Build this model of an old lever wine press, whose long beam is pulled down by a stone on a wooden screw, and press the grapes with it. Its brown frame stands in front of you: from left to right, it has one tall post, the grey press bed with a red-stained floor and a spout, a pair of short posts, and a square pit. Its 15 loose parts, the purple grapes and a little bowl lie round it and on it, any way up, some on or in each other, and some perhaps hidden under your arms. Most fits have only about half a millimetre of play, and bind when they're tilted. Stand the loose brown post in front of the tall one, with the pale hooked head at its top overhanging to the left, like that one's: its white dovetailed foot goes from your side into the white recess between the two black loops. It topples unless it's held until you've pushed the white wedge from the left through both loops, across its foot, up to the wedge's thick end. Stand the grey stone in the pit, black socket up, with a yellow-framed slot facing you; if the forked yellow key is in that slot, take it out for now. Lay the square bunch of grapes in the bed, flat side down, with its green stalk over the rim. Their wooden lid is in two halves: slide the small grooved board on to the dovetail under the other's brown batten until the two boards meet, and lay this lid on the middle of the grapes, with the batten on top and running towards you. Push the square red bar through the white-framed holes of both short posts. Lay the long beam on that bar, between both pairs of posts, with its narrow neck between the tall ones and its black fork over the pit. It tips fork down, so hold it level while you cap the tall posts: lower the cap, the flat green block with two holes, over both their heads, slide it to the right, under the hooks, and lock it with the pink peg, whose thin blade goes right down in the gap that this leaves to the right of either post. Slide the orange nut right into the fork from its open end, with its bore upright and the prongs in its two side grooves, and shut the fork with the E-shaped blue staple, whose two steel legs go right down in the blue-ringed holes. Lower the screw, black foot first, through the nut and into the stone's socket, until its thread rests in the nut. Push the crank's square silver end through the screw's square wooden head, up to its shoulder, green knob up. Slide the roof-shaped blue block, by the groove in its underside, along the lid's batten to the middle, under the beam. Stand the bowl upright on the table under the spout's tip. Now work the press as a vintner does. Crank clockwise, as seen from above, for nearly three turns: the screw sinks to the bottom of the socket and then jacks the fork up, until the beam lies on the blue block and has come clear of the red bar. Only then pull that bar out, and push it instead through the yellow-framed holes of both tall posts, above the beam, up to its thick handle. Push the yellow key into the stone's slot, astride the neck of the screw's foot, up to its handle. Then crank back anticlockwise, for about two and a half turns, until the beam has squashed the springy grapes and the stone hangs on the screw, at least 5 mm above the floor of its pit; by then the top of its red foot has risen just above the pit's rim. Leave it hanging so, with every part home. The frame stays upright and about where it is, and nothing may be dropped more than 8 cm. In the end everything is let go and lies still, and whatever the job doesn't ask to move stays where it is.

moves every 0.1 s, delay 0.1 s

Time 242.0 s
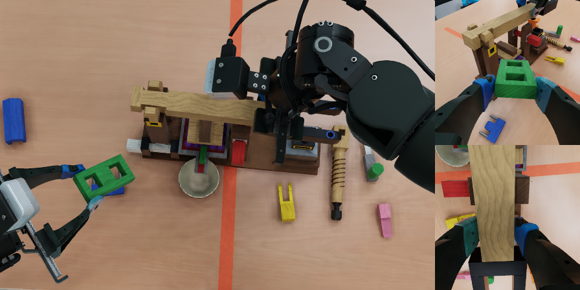C573 R516689319473596502510501599028e565637278 L462684296582527551553499415036e411628232

R501498502501500496490
R500499502501501497490
hold
R501499502
R501498502
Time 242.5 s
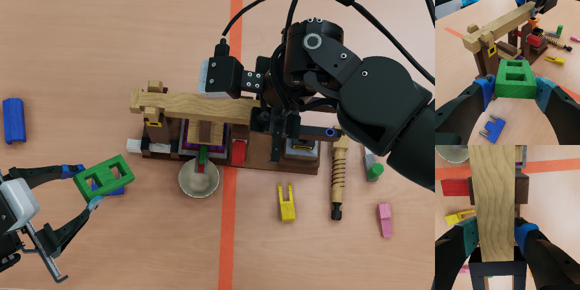C573 R516689319477597502510501600028e564636280 L462684296582527551553499415036e411628232

R501498502
R501499502
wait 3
R500503500
R499506500
R500505500
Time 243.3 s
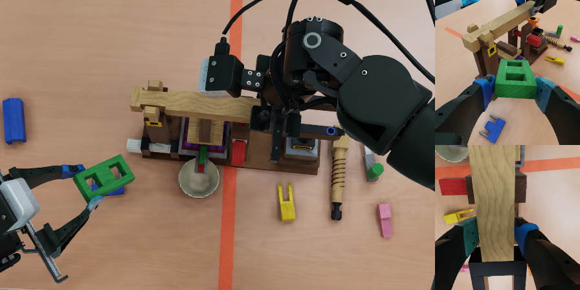C573 R516689320478598502510500599028e564636280 L462684296582527551553499415036e411628232

R501506500
R501508499
R501509499
R501509499499499499490
R501506499
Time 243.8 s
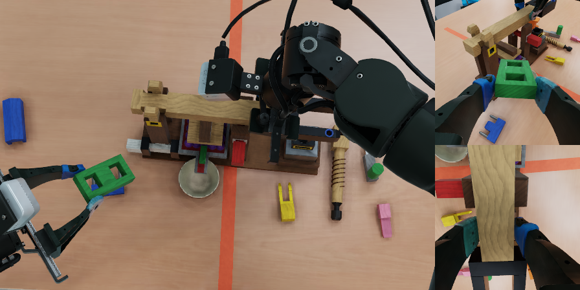C573 R516692320478598502510500600028e563637280 L462684296582527551553499415036e411628232

R501503499
R501502499e499505497
R500502499e499505497
hold
hold
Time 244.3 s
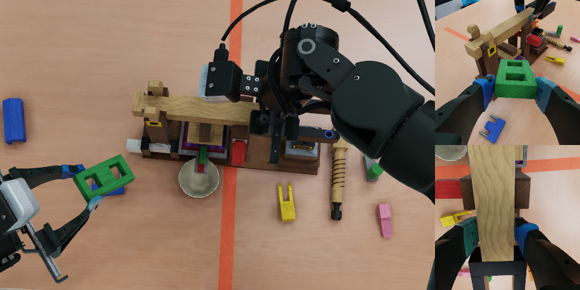C573 R516693320479598502510500600028e562638279 L462684296582527551553499415036e411628232

hold
R500503500
R500506500
R500505500
R500506500
R499506500
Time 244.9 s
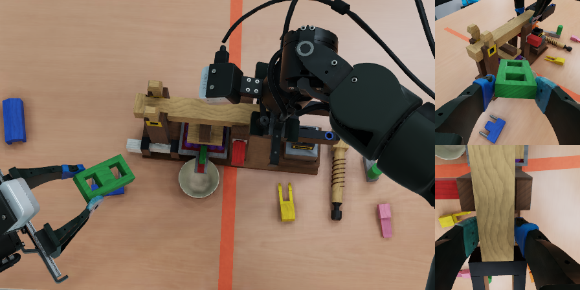C573 R516695320479598502510501600028e562639279 L462684296582527551553499415036e411628232

R500508499499500499490
R501508500
R501506500
R501503500
hold
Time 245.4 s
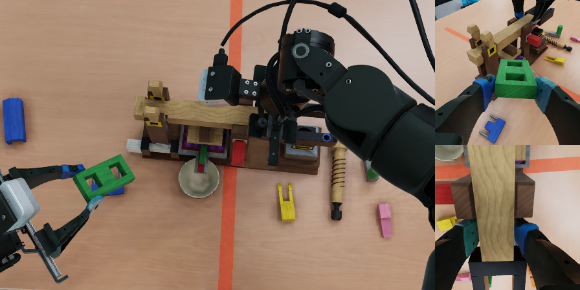C573 R516697320479598501510501600028e561640279 L462684296582527551553499415036e412629232

hold
L504498507505495497490
L509496515510489493490
L512495518512486491490
L511495518512486492490
L511496517511486493490
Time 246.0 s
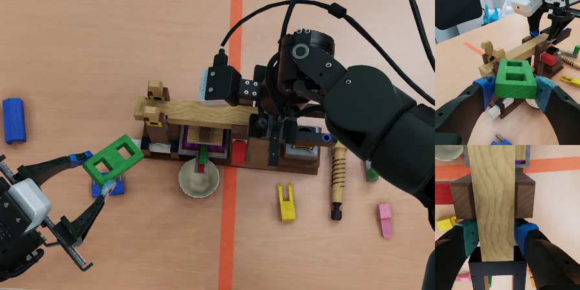C573 R516697320479598501510501600028e560640279 L465682301575512565565503424036e416636229

L510496518511486493490
L511497518510485493490
L511499518508485493490
L512498518505484493490
L511497518503482494490
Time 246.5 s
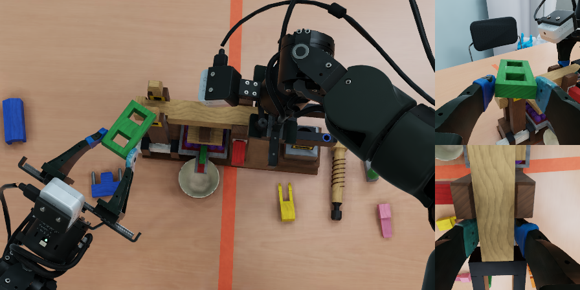C573 R516697320479598501509501600028e560640279 L470680309555491583584504445036e428650226

L512499517502482494490
L513500516502483494490
L508501511501490497490
L506502509500492498490
L505503510500490498490
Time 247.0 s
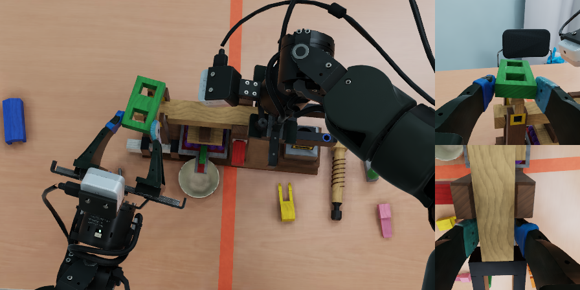C573 R516697320479598501509501600028e560640279 L474680316528485595596498471036e442659225

L507502511501490496490
L506502508501493498490
L504504505501496499490
L503505503501498499490
L503507503500498499490
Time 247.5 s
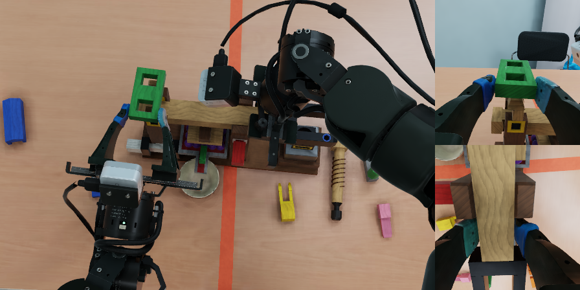C573 R516697320479598501509501600028e560640279 L476682319516483597598494482036e449662227

L503506504500497499490
L502504503
L501502502
hold
hold
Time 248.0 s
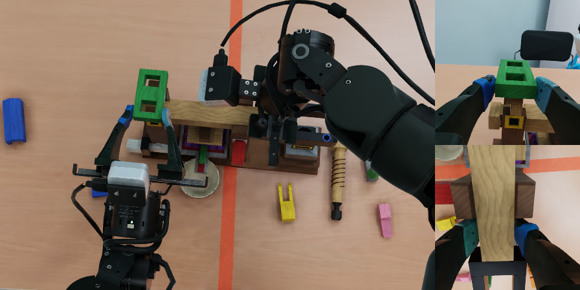C573 R516697320479598501509501600028e560640279 L476684319514483598599493485036e452663228

hold
hold
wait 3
L501501500
L501502500
L500502500
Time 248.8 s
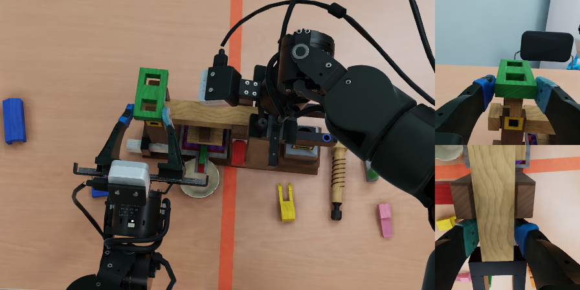C573 R516697320479598501509501600028e560640279 L477684320514483598599493485036e452663228

L500503500
L500503500
L500503500
L500504500
L500505501
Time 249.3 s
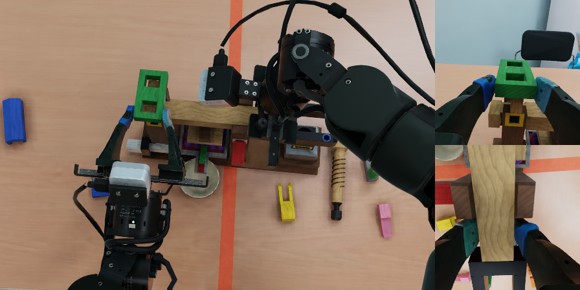C573 R516697320479598501509501600028e560640279 L476685320513483598599494485036e452663229

L500506501
L499506500
L499507500
L499508500
L499506500
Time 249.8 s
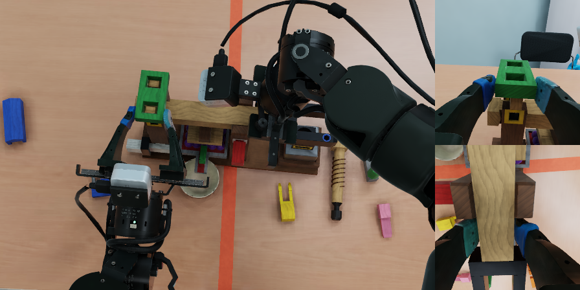C573 R516697320479598501509501600028e560640279 L477687320514481597599494485036e453663230

L499505499e496500503
L499504499e496500502
L500503499
L500503499
L500502499
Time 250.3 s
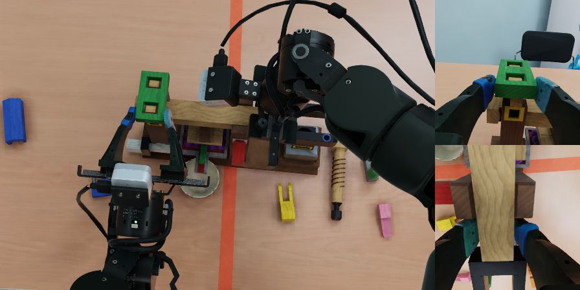C573 R516697320479598501509501600028e560640279 L477687320513482597599492486036e453664231

L499502499
hold
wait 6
L501501500
L501503500
L501505500
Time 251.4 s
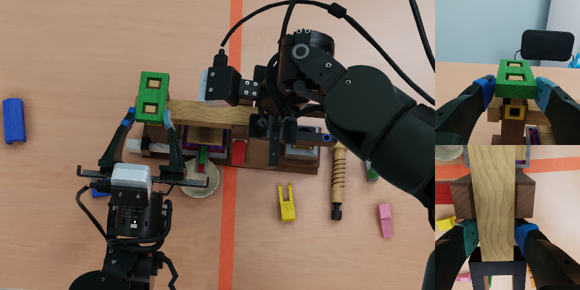C573 R516697320479598501509501600028e560640279 L477688320513482598599493485036e453664231

L500507500
L501507500
L500507501500501500490
L500505501
L500503500
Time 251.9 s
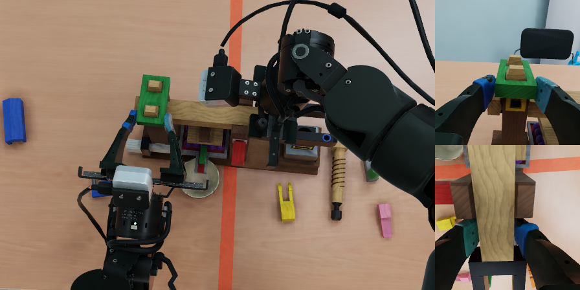C573 R516697320479598501509501600028e560640279 L477691320515483597599494484036e454664233

hold
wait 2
L501500500500499499516
L500500500500499499516
L500500500500500500514
hold
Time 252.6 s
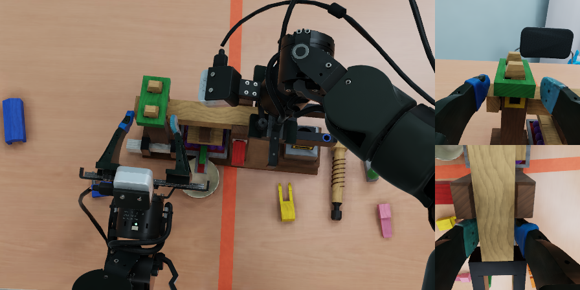C573 R516697320479598501509501600028e560640279 L477692320514483597599494484050e454664233

hold
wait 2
L501500504
L502500509
L503499512
L505499512
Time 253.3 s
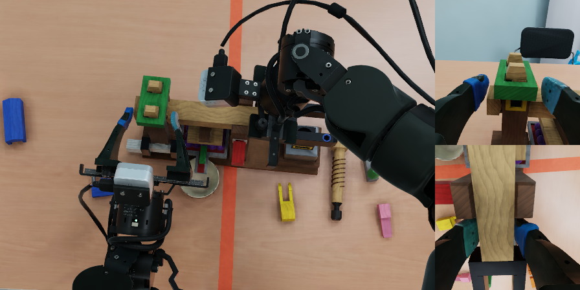C573 R516697320479598501509501600028e560640279 L477691322514482597599494484050e454664234

L504500510
L504500509
L503500507
L504500504
L505501502
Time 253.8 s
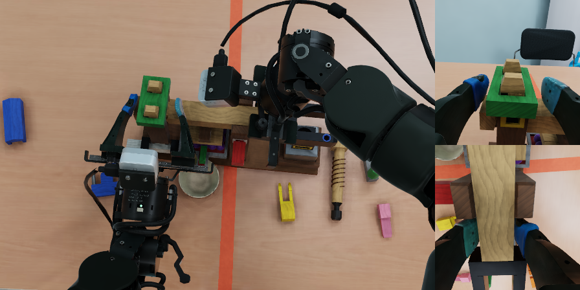C573 R516697320479598501509501600028e560640279 L478691326514482597599494485050e456665238

L506501501e497500505
L506500501e497500505
L506499501
L504499500
L504499500
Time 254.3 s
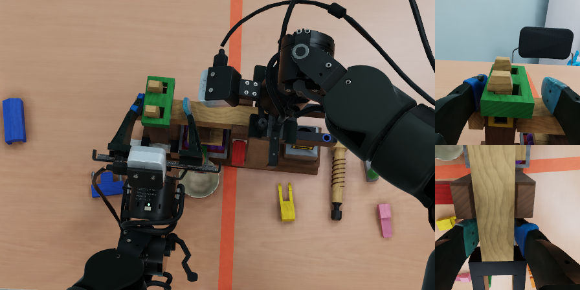C573 R516697320479598501509501600028e560640279 L481692326514483598599493484050e456665239

L502499500
L502499500
L502499500
L502499500
L502499500
L502499500
hold
L497501500
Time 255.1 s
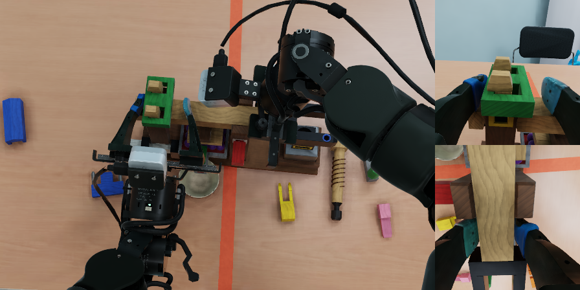C573 R516697320479598501509501600028e560640279 L481692326514483598599494485051e456665239

L494502499499500500500
L494502484
L495502469
L497505463
L494501470496506503500
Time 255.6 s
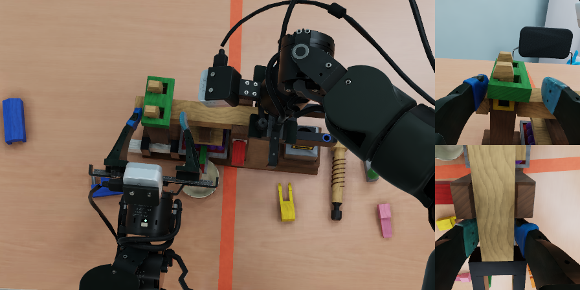C573 R516697320479598501509501600028e561640279 L480692319514484598599493485051e453664234

L491497476494513505500
R499500500500500502490 L484495481492515506500
R499499501500500504490 L483492483492515505500
R498499501500500506490 L482490485492515505500
R499500501501500506490 L481490486492515505500
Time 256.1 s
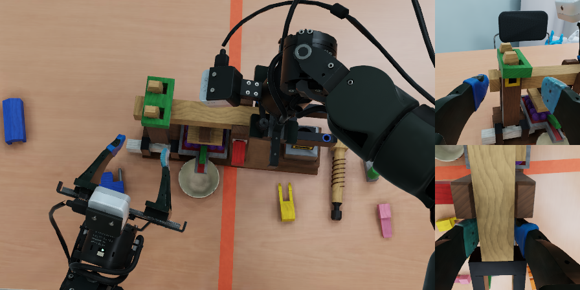C573 R516697320477597501509501600028e561640279 L474690309537496593593498463051e436656226

R499499501501500505490 L480489487492515505500
R500499501500500503490 L480490487492514506500
L482492487493513506500
L486493489494512505500
L488495491494510504500
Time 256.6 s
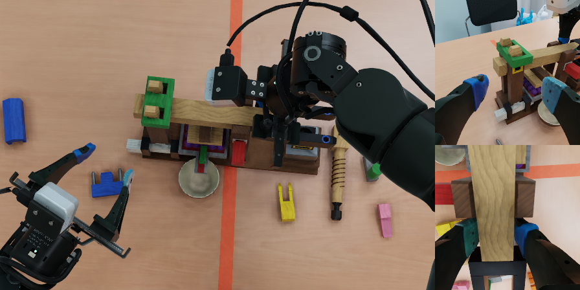C573 R516698320472596501508502600028e562640278 L466685303558511580581499441051e420641227

L492496496497505502500
L494497496498504502500
L494497495497504502500
L492497496497505502500
L494496496498505502500
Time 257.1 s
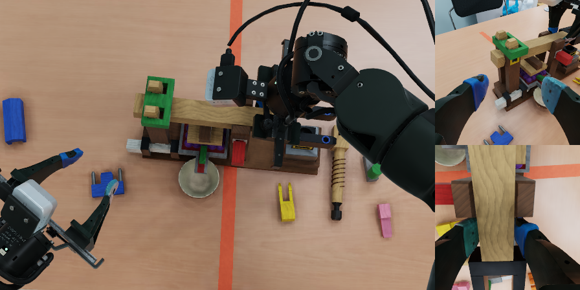C573 R516698320472596501509502600028e562640278 L463684301566518573574498433051e414633229

L493496496498504502500
L493496496498504502500
L495497498499503501500
L498498499
hold
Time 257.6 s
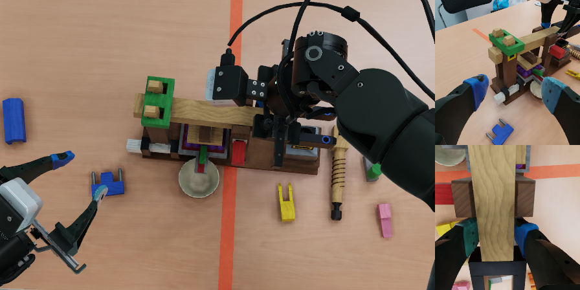C573 R516698320472596501509502600028e563640278 L460683299570521568570498429051e412628231

hold
hold
hold
hold
hold
hold
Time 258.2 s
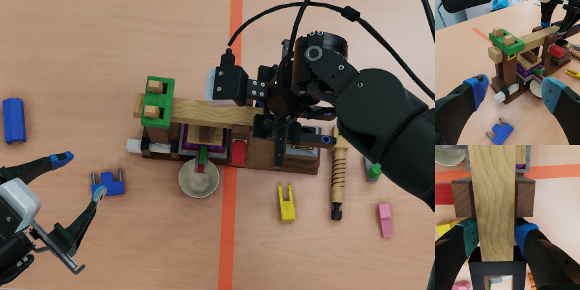C573 R516698320472596501508502600028e563640278 L460683299570522568570498428051e412628231

R500500500500501500516
R500500500500501500516
R500500500500500500514
R501502499
R500502499
hold
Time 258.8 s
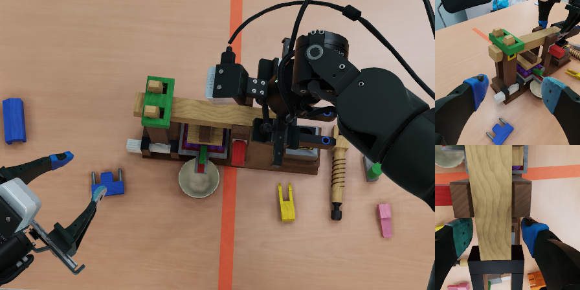C573 R516697320471596501509502600043e563640278 L460682299570522568570498428051e412628231

hold
R504489498
R507477498
R515479496499507497500
R520488492497514496500
R525496487494517495500
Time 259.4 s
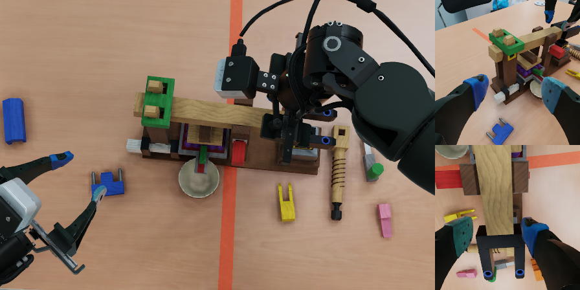C573 R520691319474596501516503599043e567638277 L460682299570522568570498428051e412628231

R526499486494517495500
R526500487494517495500
R526500486494517495500
R526501486494518494500
R526501486495518494500
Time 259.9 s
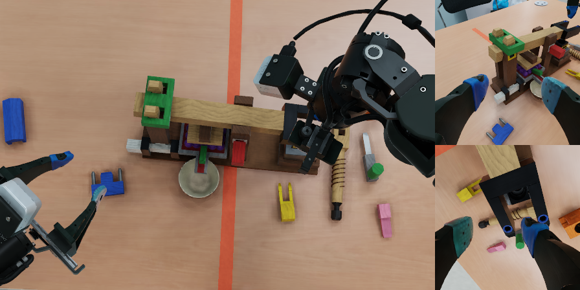C573 R534690313483598498546510588043e574636272 L460682299570522568570498428051e412628231

R525502486495517495500
R526503485494517495500
R526508486494518495500
R525512487494518495500e508496494
R523517488493518494500e504498496
